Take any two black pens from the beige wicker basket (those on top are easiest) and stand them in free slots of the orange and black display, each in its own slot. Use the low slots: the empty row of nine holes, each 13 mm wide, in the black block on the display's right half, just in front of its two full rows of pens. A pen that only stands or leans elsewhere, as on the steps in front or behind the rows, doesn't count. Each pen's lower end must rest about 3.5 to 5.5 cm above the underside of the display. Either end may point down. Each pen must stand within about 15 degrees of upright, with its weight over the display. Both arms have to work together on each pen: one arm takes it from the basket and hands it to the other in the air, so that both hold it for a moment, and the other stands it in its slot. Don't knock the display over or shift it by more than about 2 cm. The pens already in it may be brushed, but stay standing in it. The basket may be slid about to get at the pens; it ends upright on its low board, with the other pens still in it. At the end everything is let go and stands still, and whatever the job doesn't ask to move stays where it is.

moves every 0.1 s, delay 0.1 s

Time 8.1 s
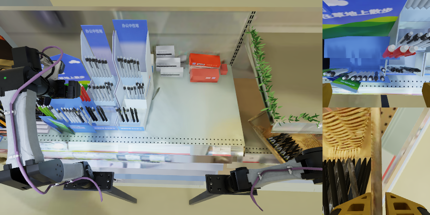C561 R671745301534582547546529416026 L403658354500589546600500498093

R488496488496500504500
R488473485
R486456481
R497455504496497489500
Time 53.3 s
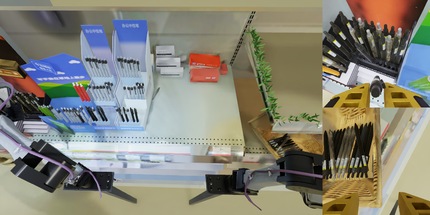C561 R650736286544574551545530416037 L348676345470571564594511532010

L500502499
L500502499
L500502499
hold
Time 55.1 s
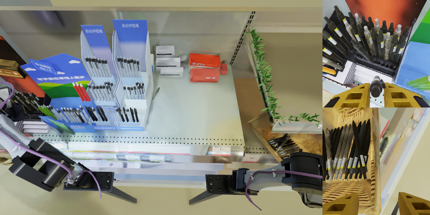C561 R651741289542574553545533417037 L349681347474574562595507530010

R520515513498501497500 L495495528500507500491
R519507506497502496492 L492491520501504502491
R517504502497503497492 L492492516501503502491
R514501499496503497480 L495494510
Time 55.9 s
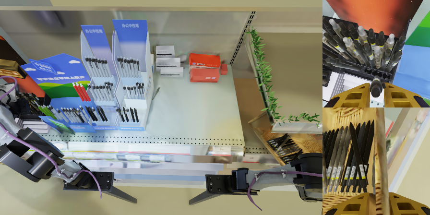C561 R654746292544573553545533417015 L348685354482577561597504524010

R507500500497500499500 L495487506502501503491
R507500500497501499500 L495487506502501503491
R505500499 L495487506502501503491
R503500498 L497490505502501503491
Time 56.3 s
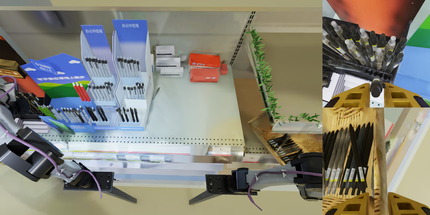C561 R656746293544574551546531417015 L347683355481576562597505524010

R502500498 L499495503
R502499499
R502499499
hold
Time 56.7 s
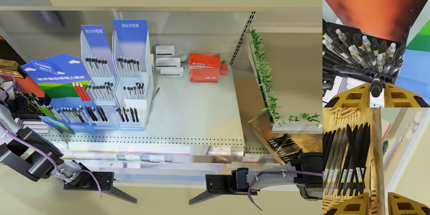C561 R656746292545574550545530416015 L347682356480576562597505524010

hold
hold
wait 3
R499500502500500500485 L498500501
R497499504500501500485 L497502502500500500491
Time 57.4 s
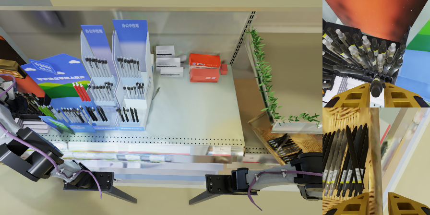C561 R656746292545574550545530416007 L347682356480576562597505524010

R494499508500503500494 L497505502499500499491
R490499512499504500494 L496508503499500498491
R485498517499506500494 L496512503498500497491
R480497520498507500494 L495514504498500497491
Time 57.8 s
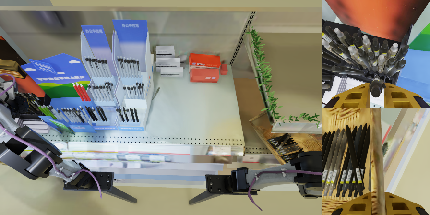C561 R656746295547574548542529414007 L346685356482577561597504524010

R477497523498508500494 L495516504497500496491
R476498525499509500494 L495517504497500496491
R476498525500510500494 L496516504497500496491
R476498524500511500494 L497515503497500497491
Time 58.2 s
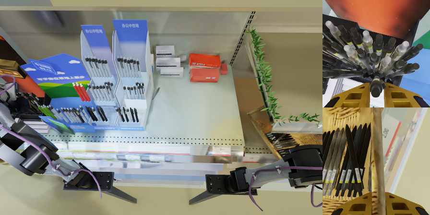C561 R651745303551575543535527410007 L345690358485580558597500524010

R477499523500512500494 L498512502498500497491
R476500523501512501494 L498509501
R477500520501512501494 L498505501
R478500517501512502494 L498503500
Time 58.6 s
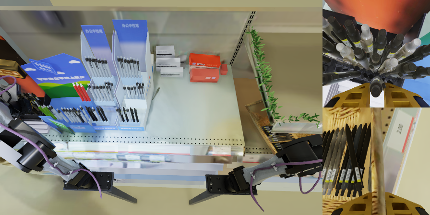C561 R645745312556574538528526408007 L345693358488581557597498524010

R480500513501511502494 L498502500500500500514
R482500511501510502494 L498502500500500500514
R484500506501508502494 L499500499500500500512
R486500503501506502494 L500498497
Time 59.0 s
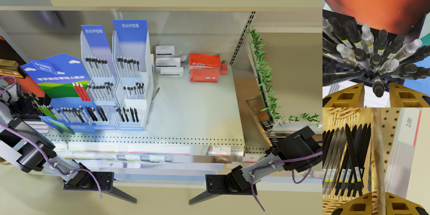C561 R642745318559574533521526406007 L344693358487581557597499524023

R488500499501504502494 L501490491
R490500498501503502494 L503482485
R490500498 L506472477
R490500498 L510465469
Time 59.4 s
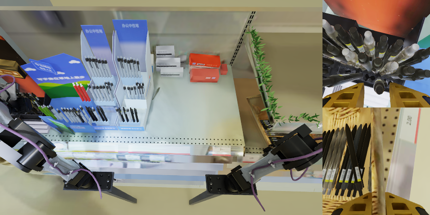C561 R642745318559574531518526405007 L344690358487581557597500523023

R490499498501501502520 L513459465
R490499497501501502520 L517457465
R486496496500500502519 L519466470500502497500
R487491495 L520475473499502495500
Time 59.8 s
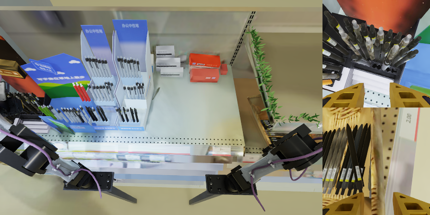C561 R640745318559574531516527405027 L343678350484580558597502524023

R484485492500499501509 L519485479499502495500
R483481490500500500507 L517489483499501495500
R479480488499500501508 L515492487500501496500
R477480486 L513492489500501497500
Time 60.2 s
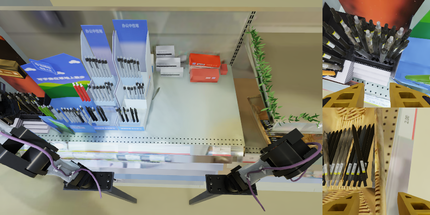C561 R636738316561572533517528406037 L345675347486581556597500523023

R478486487497499503500 L511492490
R479493487497499505500 L511492491
R482502489496499506500 L510493491
R485507491496499506500 L510494491
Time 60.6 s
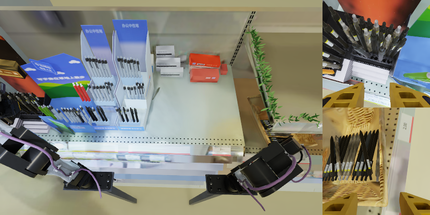C561 R632731314562571533517529406039 L345675346487582556597499523023

R490507493496500504500 L509494493
R493506495497500503500 L507496496
R496503497 L504499498
R497501498 L501502499
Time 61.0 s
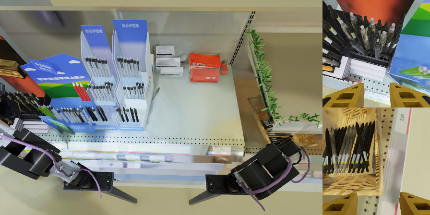C561 R630732313559574532517528405039 L348673344488581557597498522023

R498501498 L499502500
R499500498 L499502500
L499502500
L499502500
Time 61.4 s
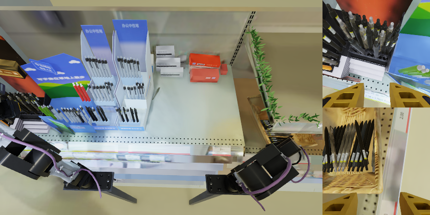C561 R629733313558575532516527405039 L348673344488581557597498522023

L499502501
hold
hold
hold
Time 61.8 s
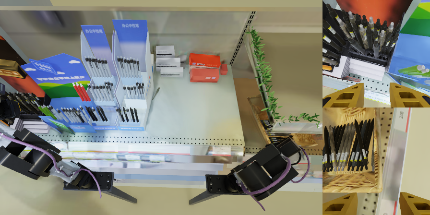C561 R629733313558575532516527405039 L348673344488581557597498522023

hold
hold
hold
hold
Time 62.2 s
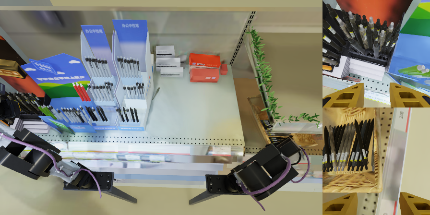C561 R629733313558575532516527405039 L348673344488581557597498522023

hold
hold
hold
hold
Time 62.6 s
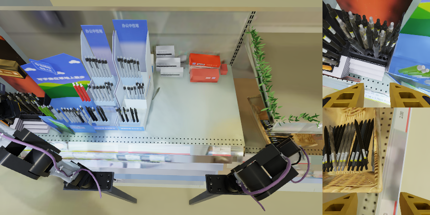C561 R629733313558575532516527405039 L348673344488581557597498522023

hold
hold
hold
hold
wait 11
done
